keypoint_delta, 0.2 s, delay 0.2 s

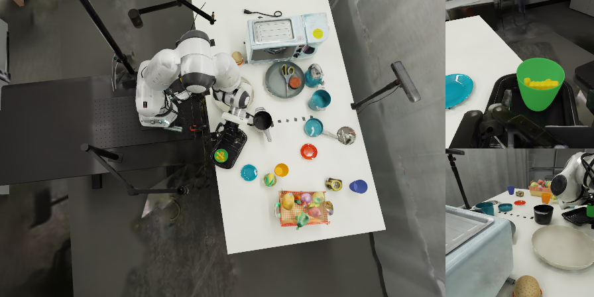R 12 1347 259, -33 41 -85, -93 0 36, 87. Camera 1449, 0 99 17, 100 0 0

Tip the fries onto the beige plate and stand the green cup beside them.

R496516478500501500500501499
